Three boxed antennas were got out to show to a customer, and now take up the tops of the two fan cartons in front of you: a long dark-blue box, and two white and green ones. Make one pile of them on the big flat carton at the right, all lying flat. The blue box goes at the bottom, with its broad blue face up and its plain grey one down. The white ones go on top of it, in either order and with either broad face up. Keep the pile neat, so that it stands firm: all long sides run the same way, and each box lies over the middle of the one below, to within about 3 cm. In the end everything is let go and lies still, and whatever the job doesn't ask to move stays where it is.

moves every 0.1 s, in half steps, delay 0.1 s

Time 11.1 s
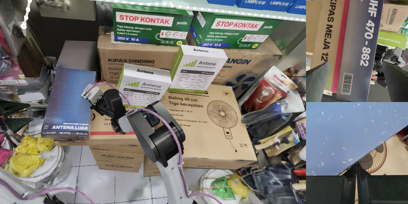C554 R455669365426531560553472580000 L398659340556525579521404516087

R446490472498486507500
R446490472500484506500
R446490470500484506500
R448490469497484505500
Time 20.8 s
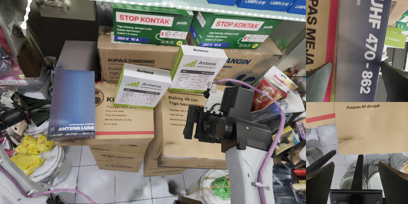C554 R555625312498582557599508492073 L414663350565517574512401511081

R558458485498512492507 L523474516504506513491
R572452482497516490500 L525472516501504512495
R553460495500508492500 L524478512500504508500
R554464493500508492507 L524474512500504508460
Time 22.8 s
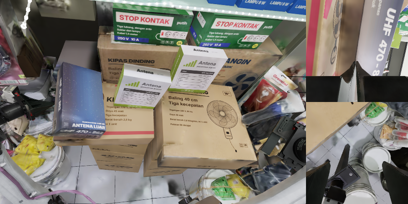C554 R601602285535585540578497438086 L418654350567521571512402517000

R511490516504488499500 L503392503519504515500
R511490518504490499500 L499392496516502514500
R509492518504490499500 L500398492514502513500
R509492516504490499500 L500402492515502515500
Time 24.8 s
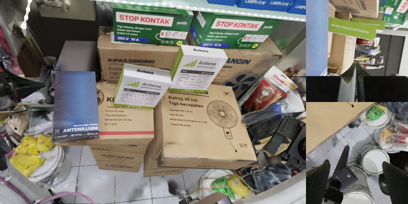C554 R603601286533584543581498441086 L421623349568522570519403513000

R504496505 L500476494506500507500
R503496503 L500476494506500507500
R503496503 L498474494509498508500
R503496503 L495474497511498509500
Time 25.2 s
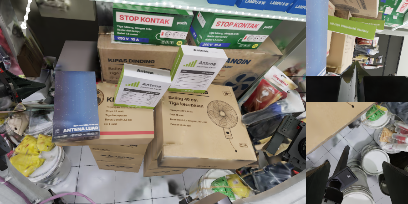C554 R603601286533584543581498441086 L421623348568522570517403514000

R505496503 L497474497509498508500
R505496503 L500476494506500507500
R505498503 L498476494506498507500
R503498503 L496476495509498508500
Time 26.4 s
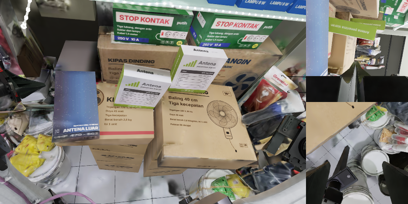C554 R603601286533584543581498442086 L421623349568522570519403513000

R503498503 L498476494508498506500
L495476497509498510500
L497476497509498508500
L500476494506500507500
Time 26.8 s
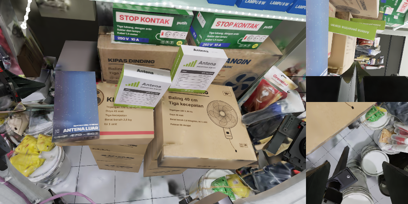C554 R603601286534583544581498442086 L421623349568522570519403513000

L500476494506500507500
L498476494508498506500
L495476497511498509500
L496476495509498508500
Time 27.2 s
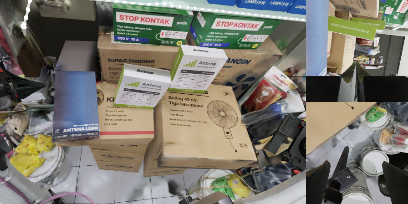C554 R603601287534583544581498442086 L421623349568522570519403513000

L500476494505500505500
L500476494505500505500
L498476494508498506500
L495476497509498510500
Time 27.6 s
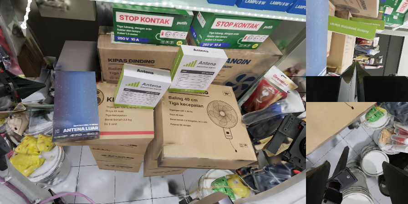C554 R603601287534583544581498442086 L421623349568523570518403514000

L497476497509500508500
L500476494506500507500
L498476494508498506500
L495476497511498509500
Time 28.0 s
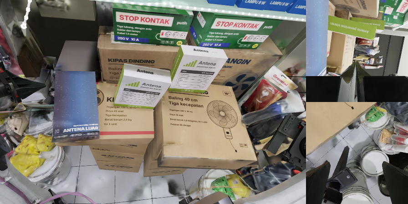C554 R603601287534583544581498442086 L421623348568523570518403514000

L497476497509498508500
L500476494505500505500
L500476494505500505500
L498476494508498506500
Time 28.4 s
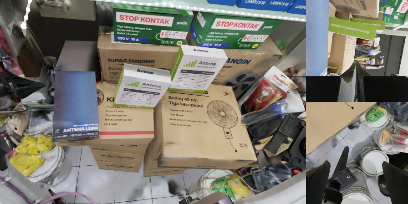C554 R603601287534583544581498442086 L421623349568523570518403514000

L495476497509498510500
L499476496508500506500
L500476494505500505500
L498476494508498506500
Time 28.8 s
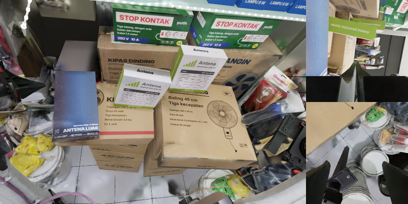C554 R603601287534583544581498442086 L421623349568523570518403514000

L495476497509498508500
L496476495509498508500
L500476494506500507500
L500476494506500507500
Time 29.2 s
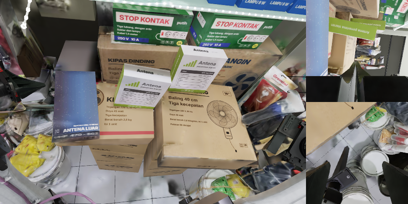C554 R603601287534583544581498442086 L421623349568523570519403513000

L498476494508498506500
L495476497511498509500
L497476497509498508500
L500476494505500505500
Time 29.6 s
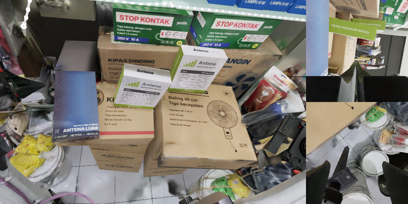C554 R603601287534583544581498442086 L421623349568523570519403513000

L500476494505500505500
L498476494508498506500
L495476497509498508500
L496476495508498506500
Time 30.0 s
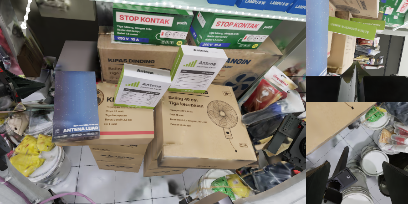C554 R603601287534583544581498442086 L421623349568523570519403513000

L500476494505500505500
L500476494505500505500
L498476494508500506500
L495476497511498509500
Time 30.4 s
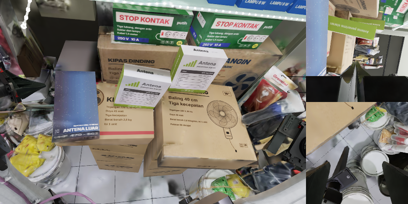C554 R603601287534583544581498442086 L421623348568523570518403514000

L495476497511498509500
L499476496509500508500
L500476494505500505500
L500476494505498505500
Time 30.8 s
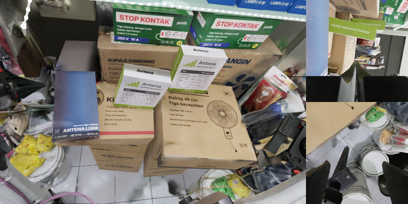C554 R603601287534583544581498442086 L421623349568523570519403513000

L497476497509498508500
L497476497509498508500
L498476494508500506500
L498476494506500507500
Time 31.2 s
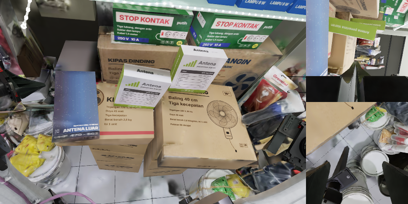C554 R603601287534583544581498442086 L421623349568523570519403513000

R460524513494480502490 L485492492506496507517
R421544529490460503490 L469508492509494510517
R390570536489448505484 L458524491509494508530
R385578533490446503490 L449538490506492507518
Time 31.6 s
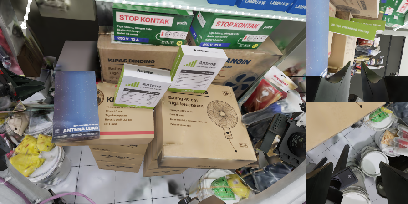C554 R596605291527585546588498452075 L420623348567523571519403513020

R385584533493450504484 L445550491504492505528
R387588534492452509490 L446548493504492507518
R387590534493456510485 L448546492506492507527
R387590534495460512490 L446548493507492509518
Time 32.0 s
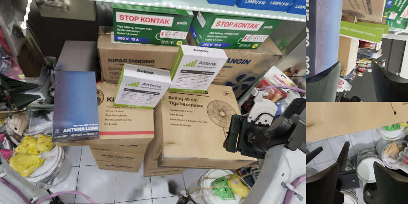C554 R577617299510586551599498483055 L413632347564523573518403515054

R387588532498464515484 L446560495506492507525
R387584532499466517490 L448572494506494507515
R383582534501466518484 L461580495507496504513
R379582535504464520490 L470582496510498505505
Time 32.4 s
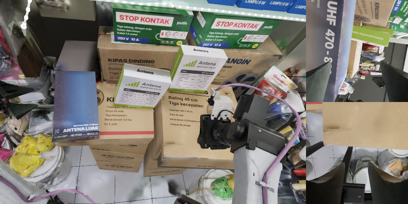C554 R560629308493584553600502510036 L407642346562523575517403516083

R376578533504464522484 L484578496511500503500
R376576533505464524490 L496580495510500499500
R375576536507464523485 L515568496507502496500
R376582531504464522491 L530552496504506493500
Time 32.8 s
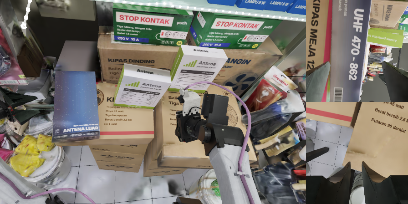C554 R543637318477578558595506530018 L404654347561523576521403512086

R377580529506464519486 L537526498502506491500
R380578530507462519492 L540516503504508493500
R380574530509462516500 L536508502502506493500
R382572530510462514500 L527502499502504493500
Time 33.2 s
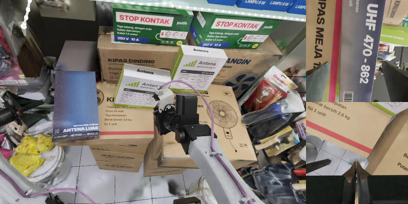C554 R520647331455565561584507554000 L409661347564522574521403511086

R384570529513460511500 L515498496502502493500
R387568532517460510500 L509494495502500493500
R389568534520460505500 L507494496503500495500
R390564536525460501500 L507494496503500495500
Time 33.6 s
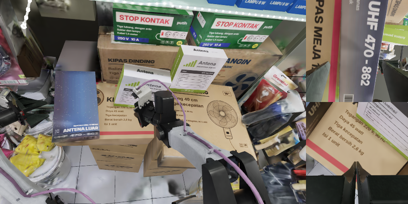C554 R500654343438550560570502571000 L410662347565522573521403511086

R388550547533460499500 L507494496
R387530562541460499500 L507494496
R388528567545460496500 L507494496
R390534567546462493500 L507494496
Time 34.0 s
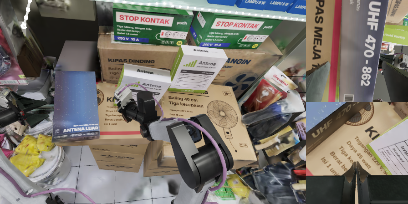C554 R482662354425537556555487582000 L410662347564522573521403511086

R408544556531472493500 L507494496
R423550545517482493500 L505492496
R455534523507490496500 L505492496
R477516509503496497500 L505492496
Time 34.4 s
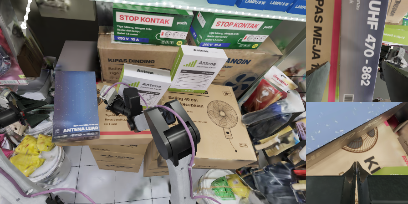C554 R468669364419530551543472586000 L411662347565521573520403511086

R491504498 L505494496
R493502498 L503492497
R493504496 L503492497
R493506496 L503492497
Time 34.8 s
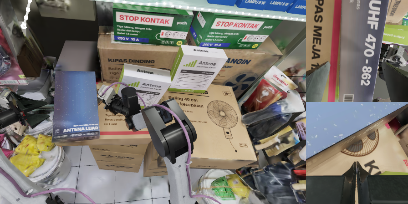C554 R467669365419530550543471586000 L411662347565521573519403511086

R493504498 L503492497
R495506497 L503492497
R495506497 L503492497
R495508495 L503494497
R495508495 L502494499
R495506495 L500494500
R495508495 L500494500
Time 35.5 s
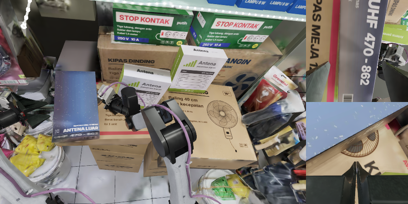C554 R466669365419530550542471586000 L411662347565520573518402510086

R495506497 L500494500
R495508497 L500494500
R497508497 L498494501
R496508495 L498494501
R496508495 L498494501
R496508495 L498494501
R496508495 L498494501
R496508495 L498494501
R497508497 L498494501
R499508498 L498494501
R500508500 L498494501
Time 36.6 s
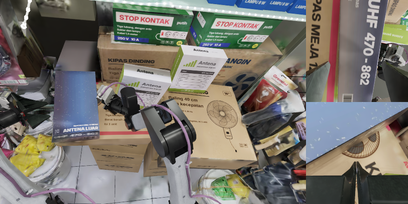C554 R466669365418530550542471586000 L412662347565520573518402510086

R502508499 L498494501
R502508499 L498494501
R490510501 L498494501
R480514502 L498492501
R472516504 L498492501
R472516504 L498492501
R473510499498498501500 L499492502
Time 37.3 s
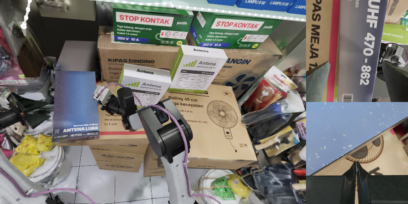C554 R462670365418530548540470587000 L412662347565520573518402510086

R471504492497496503500 L499492502
R468502484497492503500 L498492501
R464500477495490504500 L498494501
R452496470495486505500 L498494501
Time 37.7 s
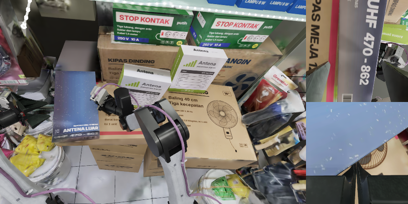C554 R459671364417529548539469587000 L411662347565520573518402510086

R441494463495482505500 L498494501
R432492457493482506500 L498494501
R420490454494480508500 L498494501
R408486449496480507500 L498494501
R408486447494478508500 L499494502
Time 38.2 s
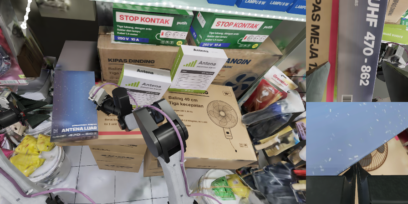C554 R457670365418530548540469586000 L411662347565520573518402510086

R418488446494478508500 L498494501
R427490448492478509500 L500494500
R431492449492480509500 L500496500
R431490449492480509500 L500496500
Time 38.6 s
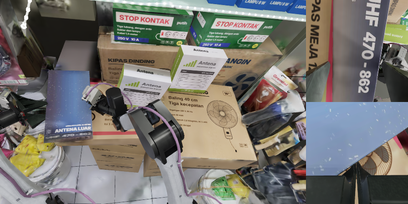C554 R452670364418529548539468586000 L411662347565520573518402510086

R431492447491480507500
R429490448493478506500
R428490446494478508500
R433492446494478508500
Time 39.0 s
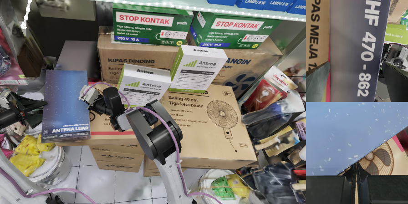C554 R450669364418529549540469586000 L411662347565520573518402510086

R437496445491478507500
R440498444491476507500
R442500444491476507500
R444502443491476507500
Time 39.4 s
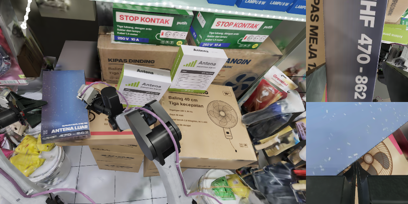C554 R449668364418529550541468585000 L411661347565520573519402510086

R444502443491476507500
R444502443491476507500
R444502443491476507500
R444502443491476507500
R453502453493480506500 L508502506
R464500462495484504500 L517504510500502500500
R473500472495488504500 L526502509496502495500
R482500482497492503500 L530502510495504495500
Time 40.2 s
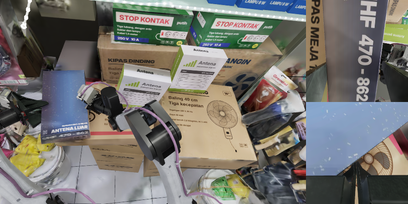C554 R449668364418529550541468585000 L412662348565519574521402508086

R482500480497492503500 L523500508494502493500
R480500481497492503500 L517500508495502495500
R480502481497492503500 L510500505
R480500481497492503500 L507502504
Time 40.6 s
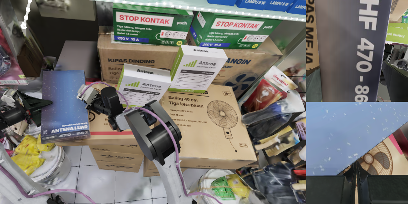C554 R449668364418529550541468585000 L416662349566519572519402509086

R480500481497492503500 L503502503
R480500481497492503500 L502502501
R510494485498494501500 L503498503498500501493
R538486489500498500500 L503492503498500501493
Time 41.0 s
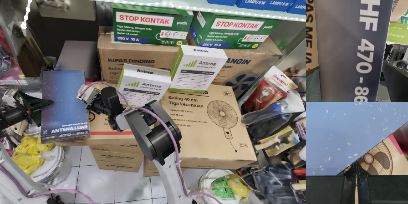C554 R449668364418529550541468585000 L416662349566519572518402509086

R562466478500498500514 L505486505498500501485
R580438467501498502507 L505480505500500500489
R596400464495514505508 L506480507500500500479
R609388458488526508500 L506478507498500499479
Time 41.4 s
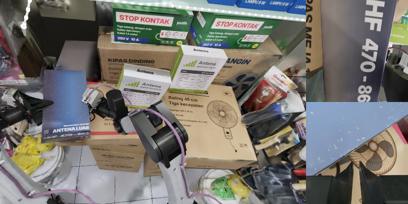C554 R456667359418531548540470587008 L416661349566520573519402509076

R617402450479538506511 L506480507498500499470
R628420453473548506508 L506482507499500496470
R599454476479540506500 L504484507499500496470
R563476496489530505500 L504484507
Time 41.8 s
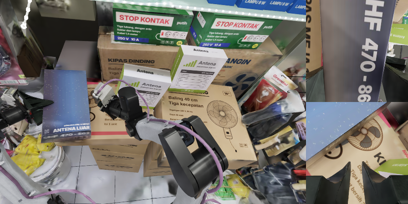C554 R470651350424535555551479584018 L417661349565520573520403509076

R540504501490518503500 L504484505
R532514497491514498500 L504484505
R530510498494512500500 L504484507
R530508498494510500500 L504484507
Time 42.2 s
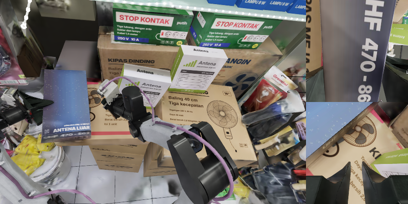C554 R473649350427535559556482581018 L417661349565520573520403509076

R529508498496510499500 L504484505
R529506498496510499500 L504484505
R529506498496510499500 L504484507
R529506498496510499500 L504484505
R529506498496510499500 L504484505
R529506498496510499500 L504484505
R529506498496510499500 L504484505
R529506498496510499500 L504484507
R523500500498508499500 L504484505
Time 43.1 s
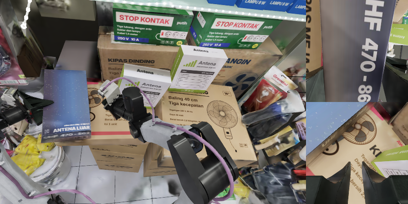C554 R474650349428536559557483580018 L417661349565521573520402509076

R513494502 L504486505
R506492500 L501488504
R504496501 L501488504
R504498499 L501488504
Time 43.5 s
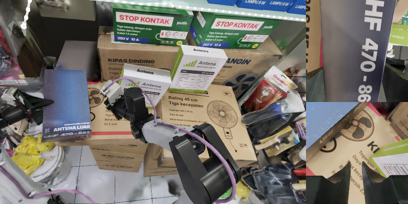C554 R476650350430537561559483579018 L417660349565521573520403510075

R504496499 L501488504
R504496499 L501488504
R504496499 L501488504
R504496499 L501488504
R504498499 L501490504
L501490504
L501492502
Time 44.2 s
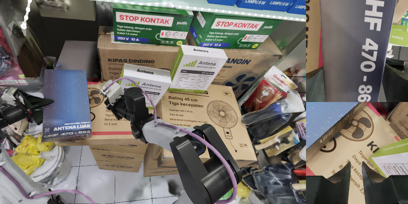C554 R476650349430537561560483579018 L417660349565521573519402511075

L499492502
L499492502
R541482482488514501507 L501468502506504498490
R580466467478530502507 L503444503508506498490
R607444461476542505512 L501422504513506501490
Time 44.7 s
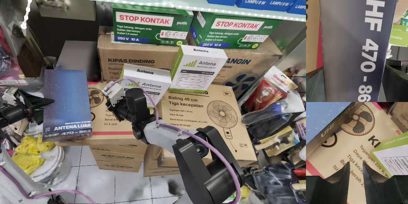C554 R481650347433542561562487577023 L418659349566522572517402514075

R612436464479548508508 L495408505520504505490
R614450461474550505512 L493390504524504504490
R616460461472550504508 L494374502525506501490
R616460463474550503512 L496362499527506501490
